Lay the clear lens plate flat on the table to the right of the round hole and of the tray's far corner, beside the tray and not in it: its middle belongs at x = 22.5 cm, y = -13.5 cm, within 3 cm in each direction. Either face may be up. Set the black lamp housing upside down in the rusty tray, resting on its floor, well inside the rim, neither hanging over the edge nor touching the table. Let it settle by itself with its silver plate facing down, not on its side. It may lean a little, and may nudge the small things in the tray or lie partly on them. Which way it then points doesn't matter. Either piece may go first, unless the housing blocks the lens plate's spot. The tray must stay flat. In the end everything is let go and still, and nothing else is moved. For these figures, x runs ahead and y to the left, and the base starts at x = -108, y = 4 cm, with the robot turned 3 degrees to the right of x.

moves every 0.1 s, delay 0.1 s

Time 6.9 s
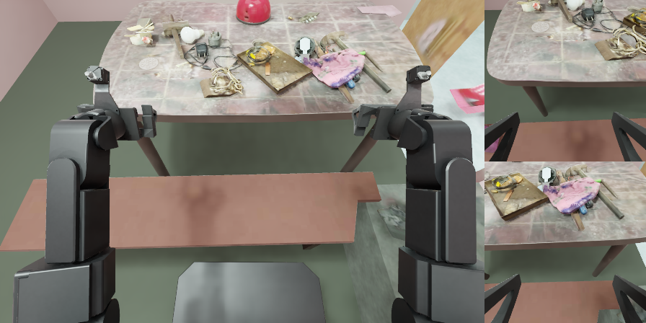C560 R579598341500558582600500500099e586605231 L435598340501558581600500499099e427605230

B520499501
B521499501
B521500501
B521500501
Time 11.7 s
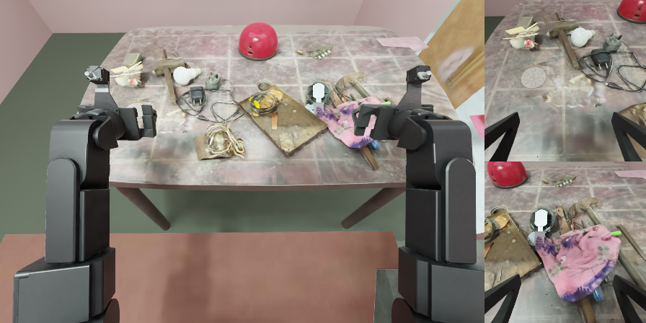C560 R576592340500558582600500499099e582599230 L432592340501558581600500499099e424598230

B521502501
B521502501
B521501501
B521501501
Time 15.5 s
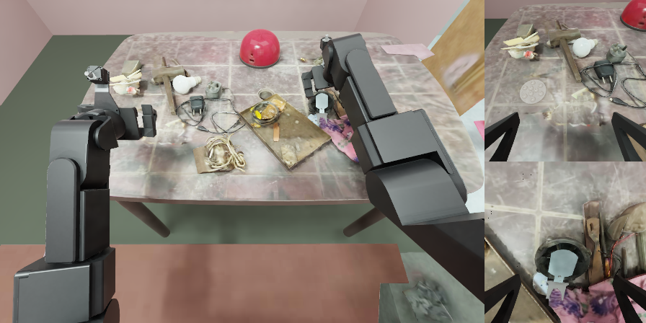C560 R559615375515594529598481509099e576581286 L432597340501558582600500500099e424603230

R494500502e501494504
R494499501e501494504
R495497502
R498496502
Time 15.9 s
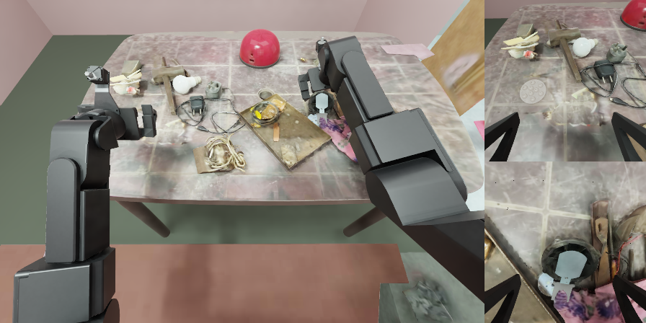C560 R557616375514595529598482511099e576581286 L432597340501558582600500500099e424603230

R498497502
R498496502
R498496502
R498496502
R498497502
R498497502
R498497502
R498497502
R499497502
R499497502
R499498501
R499499501
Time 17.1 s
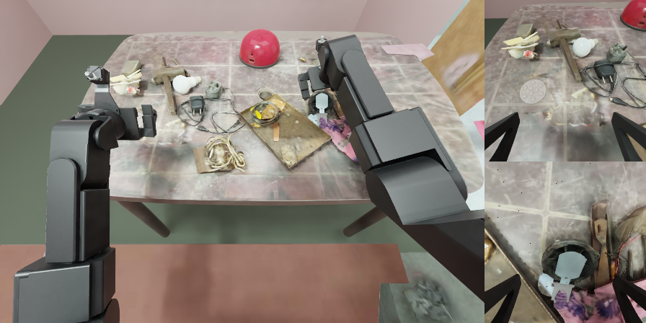C560 R556615375514595529598482511099e576581287 L432597340501558582600500500099e424603230

R499499501
R499499501
R499499501
R498499501
R499498500
R499498500
R499498501
R501507502
R503515503
R504520501
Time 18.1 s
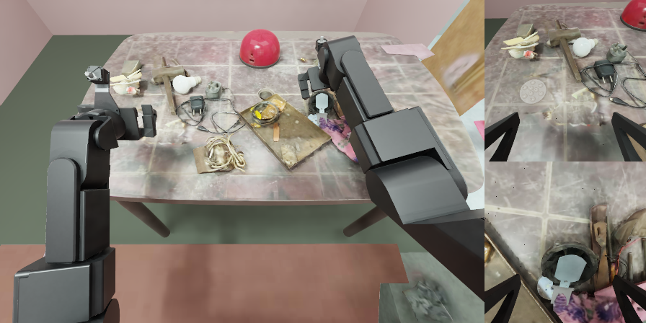C560 R557617376514594531598481511099e576580287 L432597340501558582600500500099e424603230

R502513499
R501510499
R500509500
R500511500
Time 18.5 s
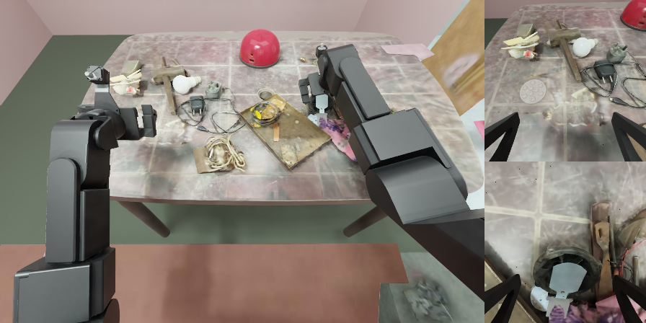C560 R559622377515594530598481510099e576580287 L432597340501558582600500500099e424603230

R500510500
R500509500500500501500
R499507500
R499507499
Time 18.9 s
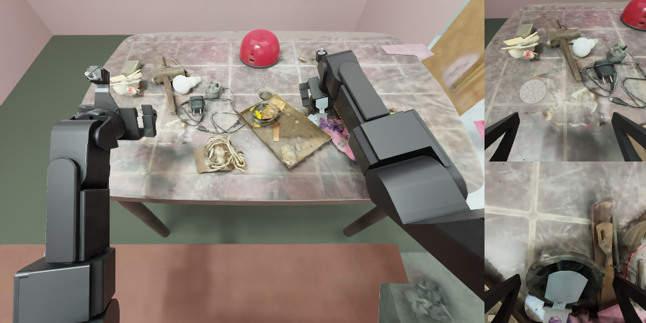C560 R560625377515594531598481510099e576580287 L432597340501558582600500500099e424603230

R499507498
R498505498
R497503498
R497502498
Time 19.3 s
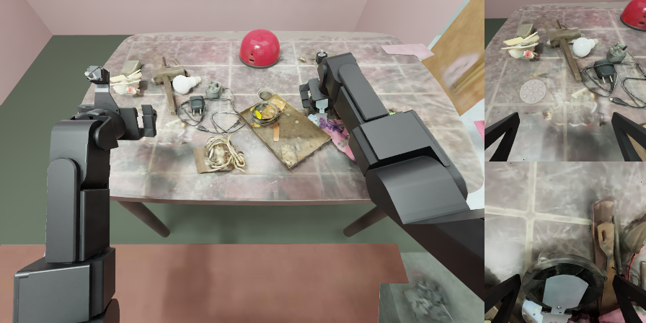C560 R560626377515594531598481510099e576580287 L432597340501558582600500500099e424603230

R497501499
R497501499
R497501499
R497501499
R497501499
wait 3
R500500499500500500460
R500500499500500500460
R500500499500500500460
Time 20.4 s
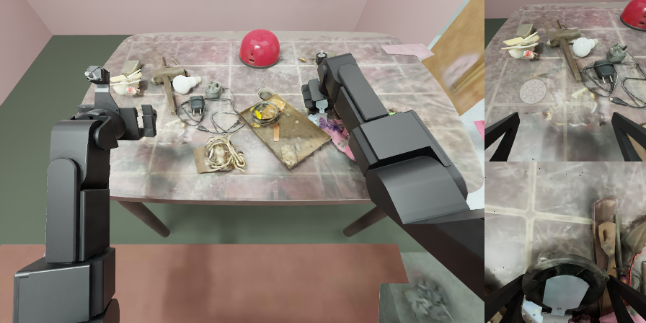C560 R560626377515594530598481510078e576580287 L432597340501558582600500500099e424604230

R500499500500500500460
R499499500500500500460
R500499500500500500460
hold
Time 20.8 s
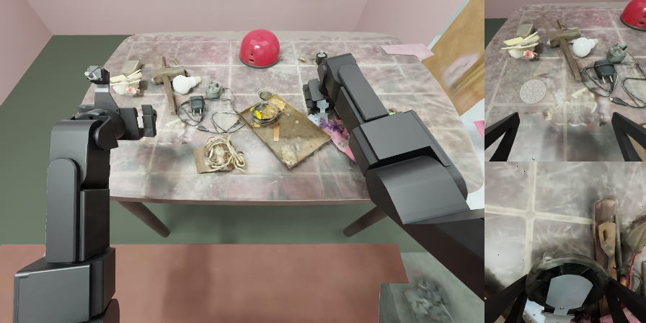C560 R560626377515594530598481510078e576580287 L432597340501558582600500500099e424603230

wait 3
R502492501 L512495499498504496500
R504484503 L523492498496508493500
R504470504 L527486500496509493500
R504456506 L528480502498509494500
R505456510505500501490 L521481503500506496500
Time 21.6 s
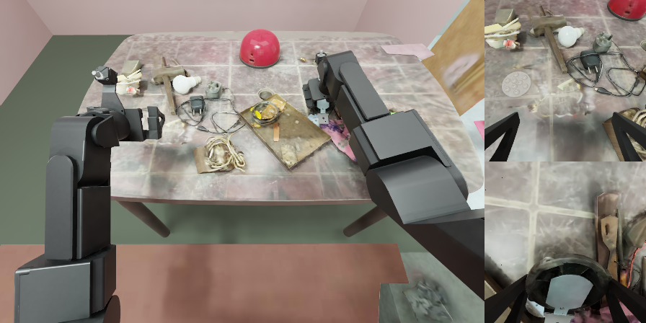C560 R560622375515595526598482512078e577580287 L440597338514564575599490490099e425603232

R501456506508499505490 L521485500499506495500
R498458496509498508490 L526485499498508493500
R499466495508498507490 L522484502500507495500
R498480488509497509490 L524483502499507494500e493494515
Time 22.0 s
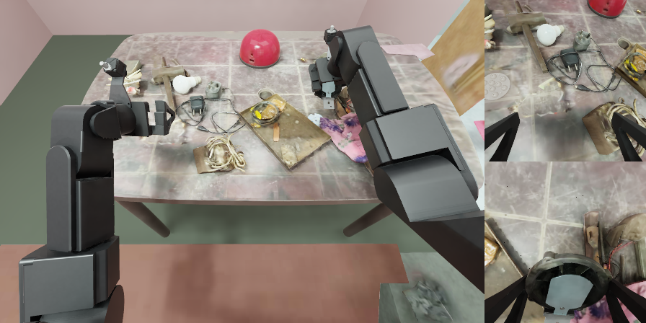C560 R558607376506593536599489513078e580581284 L447594338524566571597483482099e425603237

R494486484510496513490 L529484499496509492500e491493517
R495487478512496514490e519518467 L532482499497511494500
R496485479513496515490e520514468 L527479500498510494500
R497482480513495513490 L530481499497510492500e490490521
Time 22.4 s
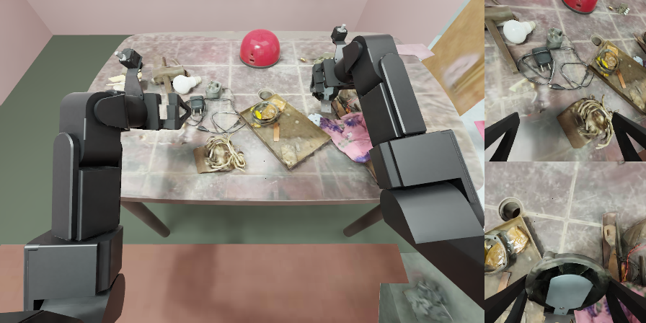C560 R554604369483587547598508520078e584587275 L459591337540568561591471472099e424601243

R493482480513495514490 L531483500496510492500e485488522
R493483480513496514490 L528485498496511495500
R496484479512496514490 L526483500496509494500
R497484479512496514490e512509469 L529485500496509493500e493488522
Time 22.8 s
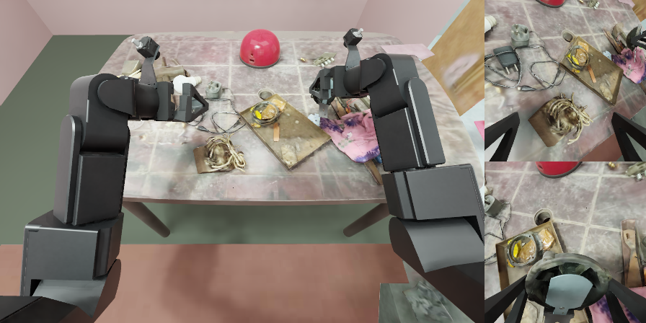C560 R549599362461572558592526530078e587593263 L470586335555567550584459463099e421598250

R497484479512496514490e510508469 L533486500495510491500e489486523
R497485478511495513490 L529489498495511495500
R495486479511496514490 L523489500495509494500
R494486480512496514490 L529487500495509492500e498488522
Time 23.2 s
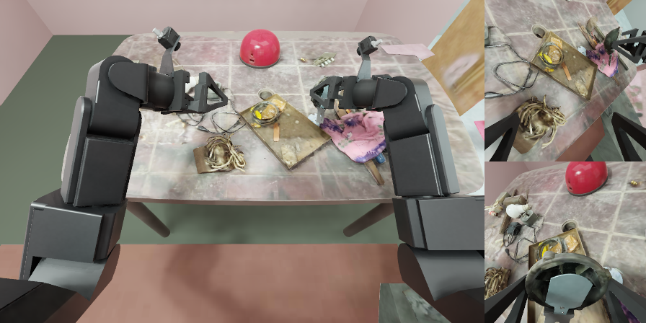C560 R546594354443551564582539542078e589597252 L481582334568563536572447456099e420595258

R493487479511496514490 L533487499495510492500e496486524
R494488479511496514490 L530488499495511495500
R493486479511496515490 L524489500494509494500
R493488479510496515490 L527489500494509492500e501487521
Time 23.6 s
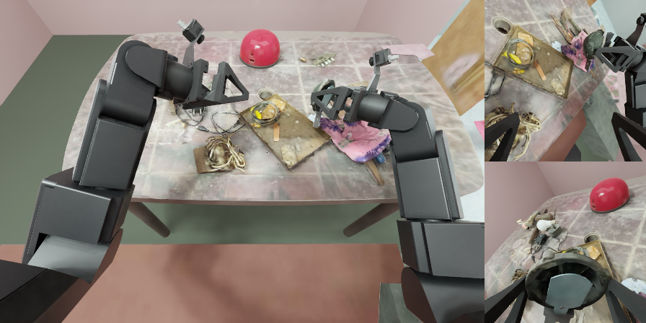C560 R543589347430527566570547554078e589600242 L493578333579558521560436452099e421592266

R491487479511495515490 L533486498495510491500e500485523
R491489479510495515490 L528489499495510495500
R493492481509496515490 L526489501494509493500
R493494481509496515490 L529489501494509492500e507487521
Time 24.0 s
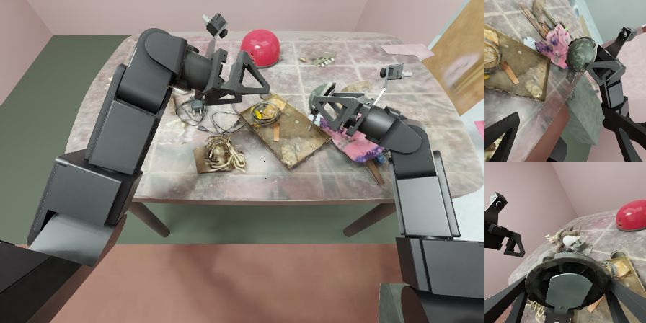C560 R539583338421500562554549568078e587602236 L504575332587549506545426450099e423588273

R491493481509495515490 L534486498494510492500e507484524
R492494482508496514490 L529493498496509496500
R494495485506497512490 L527495498496507495500
R494497488504497510490 L528497496496506495500e508491514
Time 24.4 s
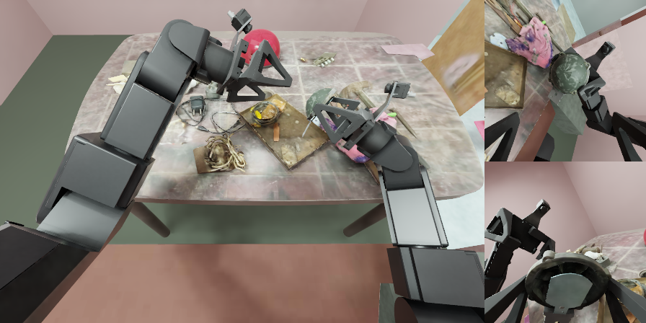C560 R535579331420476554539548578078e584603232 L516572331591541491532419451099e426585279

R497499494502499506490 L518496496498504497500e496486513
R497499495502499505490 L510501499
R496498493503498505490 L505503500
R496498493502498505490 L509503497
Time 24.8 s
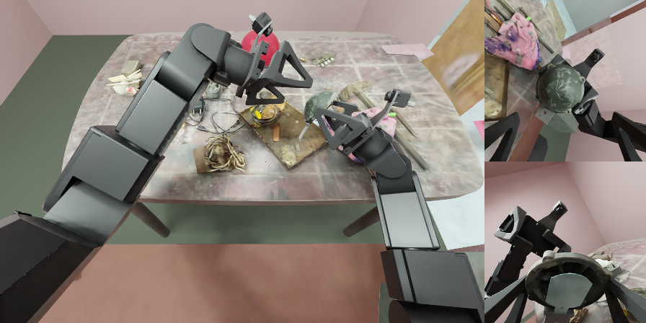C560 R534578329420468551533547582078e582604232 L523571329592537487527417452099e428583282

R496499494501499504490 L510503496499501500500e496492506
R495499494501499504490 L509502496e494490507
R495499494501499504490 L507503496
R496499495501499504490 L503500502
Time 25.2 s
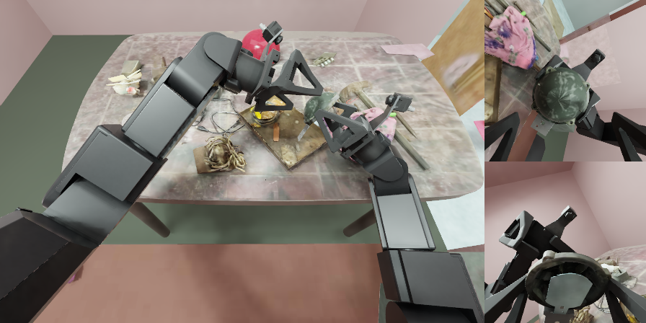C560 R534577327421463549531546583078e581604231 L527573326592536485526416452099e429582283

R496499495502498504490 L504500501
R496499496501498503490 L505500500501501500500
R495500498 L503499500e497494504
R495499498 Le496493504
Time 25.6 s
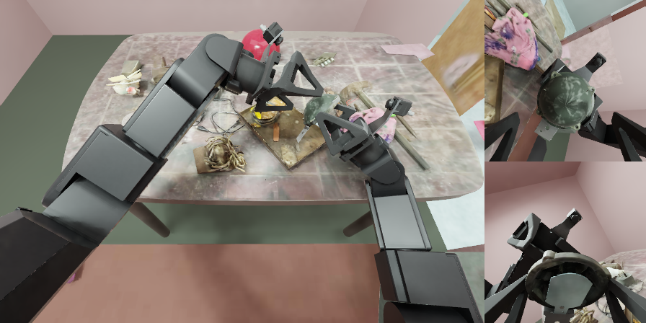C560 R534577326422459547528545585078e580605231 L528575327592537486527416452099e429582284

R496499498 L501497500
R496499499 L499496502
R496499499 L499497501
R496499499 L499497501
R496499499 L499497501
R496499499 L499497501
R497499499 L499497501
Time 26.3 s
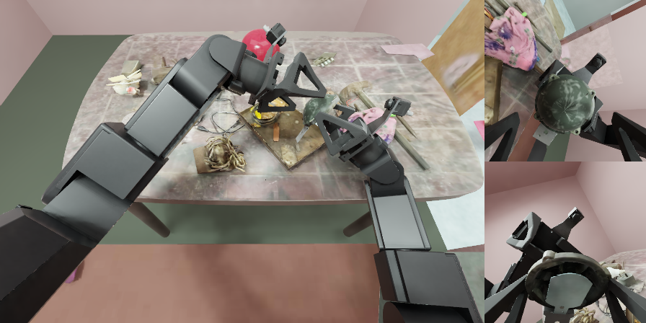C560 R533577326422459547527546585078e580605231 L529574327592537485526416452099e429581284

R498499499 L499497501
L499498501
hold
hold
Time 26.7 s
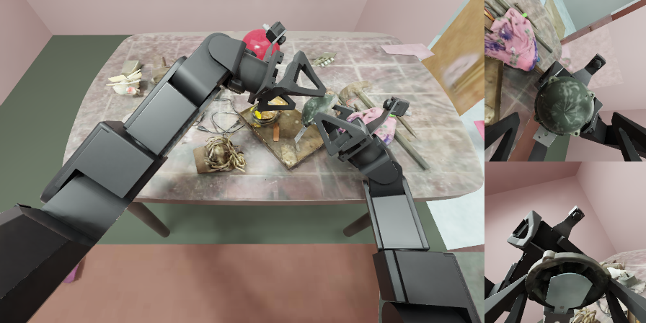C560 R533577326422459547527546585078e580605231 L528574327592537486526417451099e428581285

L506502498499499499500
L511505496499498499500
L514508494
L510506494
L512505493498500500500
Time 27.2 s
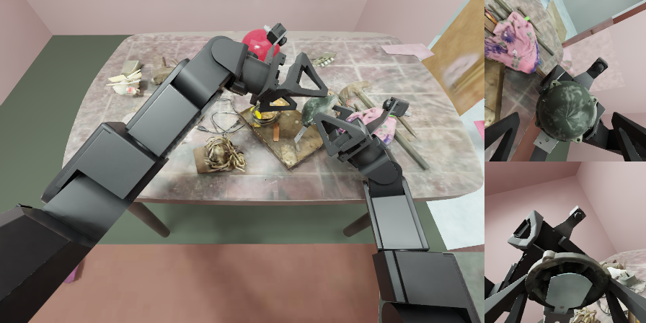C560 R533577326422459547527546585078e580605231 L531575327592537488527417452099e429581285

L511505495
L511505493499500499500
L511506493
L510507494499499499500
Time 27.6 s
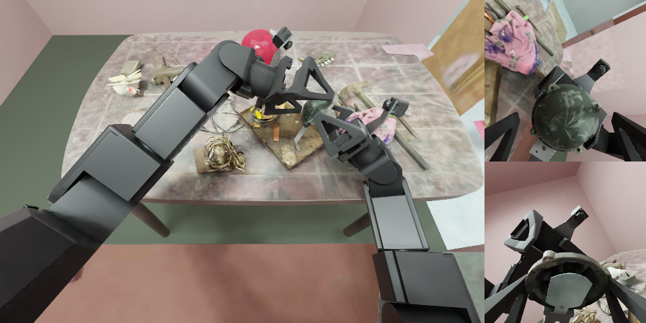C560 R533577326422459547527546585078e580605231 L533576327592537489528417452099e431582284

L511506494
L509504494
L507503495
L504502497
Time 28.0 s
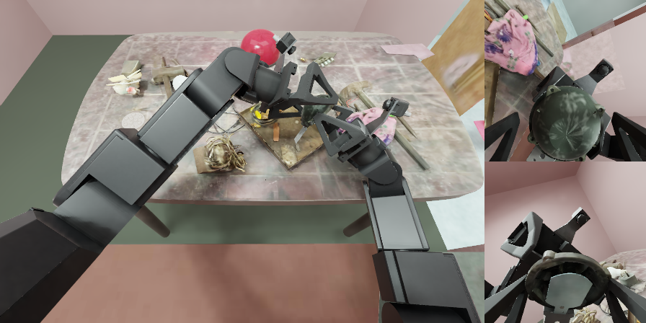C560 R533577326422459547527546585078e580605231 L535577326593537490528416453099e432583284

L504502497
L504502496
L504502496
L504501496
L504502496
L504501496
L504501496
L504501496
L504501496
L504501496
L503501497
L502500498
hold
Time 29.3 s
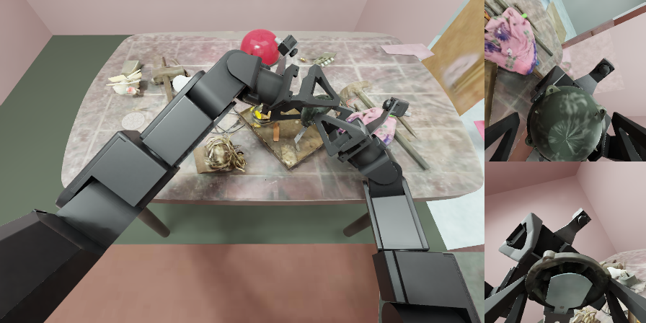C560 R533577326422459547527546585078e580605231 L536578325593536489527416453099e433584283

hold
L501499499499500500460
L501499499499500500460
L501499500500500500460
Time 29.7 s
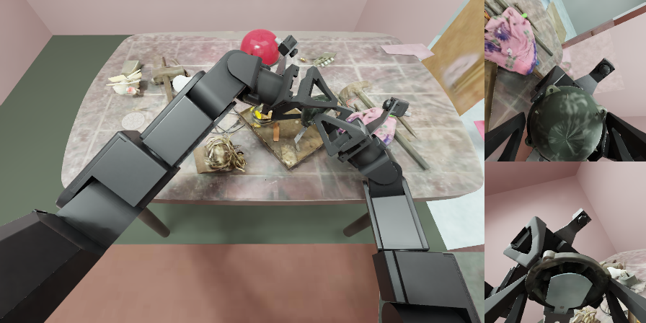C560 R533577326422459547527546585078e580605231 L536578325593536489528416453078e433584283

L500498500500500500460
L500499499500500500460
L500498500500500500460
hold
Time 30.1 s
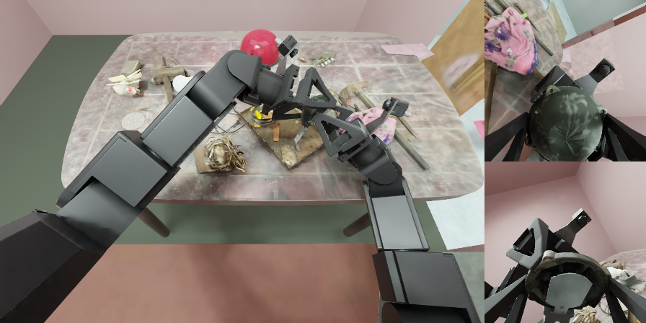C560 R533577326422459547527546585078e580605231 L536578325593536489528416453078e433584283

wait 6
R500499500500500500520
R500499500500500500520
R500499500500500500519
hold
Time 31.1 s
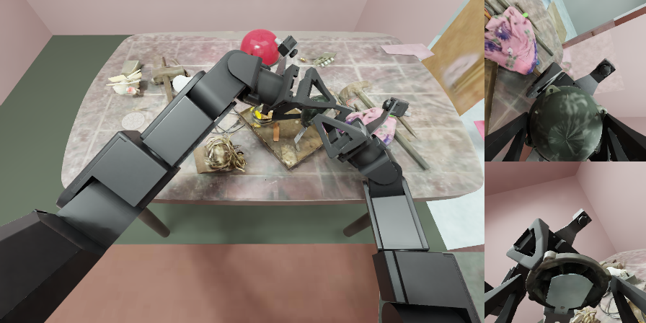C560 R533577326422459547527546585097e580605231 L536578325592537490528416454078e433584283

hold
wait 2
R512505493 L494496502
R523512486 L489493504
R530520485 L485492506501500501490
